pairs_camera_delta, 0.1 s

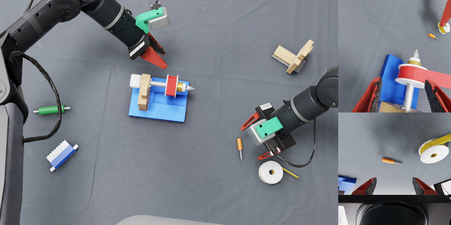R 198 67 862, -54 50 68, 47 85 -25, 71. L -20 -124 855, 67 49 57, 11 68 -72, 46. Camera 921, 0 -22 -97

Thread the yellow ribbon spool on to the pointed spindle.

R: position x=+10 y=+8 z=+1 rotation rx=+0.0 ry=-0.2 rz=-0.9 grip=+1 | L: position x=+0 y=+0 z=+0 rotation rx=+0.0 ry=+0.0 rz=+0.0 grip=+1
